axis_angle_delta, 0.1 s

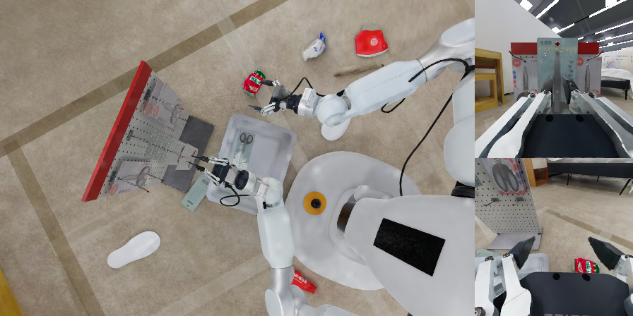R 508 -304 311, 91 0 -42, 0 -100 -1, 95. L 604 11 466, 94 -1 35, -1 -100 -1, 18. Camera 465 -18 1184, 1 -4 -100, -93 -37 0

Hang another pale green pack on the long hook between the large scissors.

right position: 0.0 0.0 0.0; gripper: 9.5
left position: 0.7 0.0 -0.3; rotation: 0.13 0.82 0.56 0.1; gripper: 0.5
